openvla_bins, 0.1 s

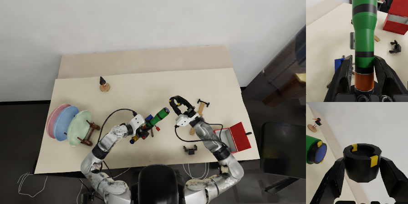R 108 -1 828, -61 -74 29, 48 -64 -60, 50. L -16 108 891, 79 -16 59, 47 76 -44, 30. Camera 1023, 1 -43 -90

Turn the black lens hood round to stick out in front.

130 128 130 133 151 120 23 129 128 128 132 122 127 0
